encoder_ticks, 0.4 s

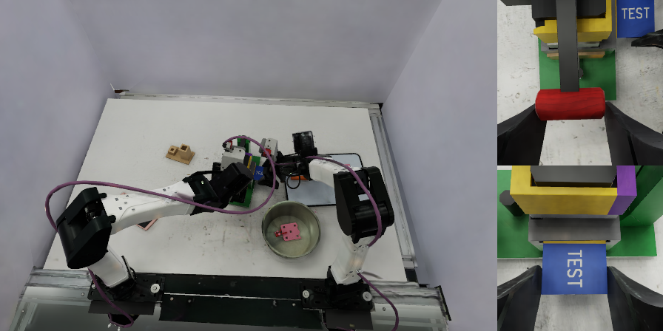R joints 14 107 60 -4 -50 -46, 372 -87 62, 19 85 -49, 98 -20 3, 55. L joints -57 95 66 -25 -32 -32, 286 11 122, 74 -13 -66, -20 -98 -3, 52. Camera -152 -48 935, 54 1 -84, 3 -100 1
2208,3267,2735,1998,1476,1529,55,1405,3129,2802,1769,1679,1679,52

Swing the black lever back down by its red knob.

2211,3270,2733,2010,1464,1531,15,1399,3118,2820,1747,1655,1667,78
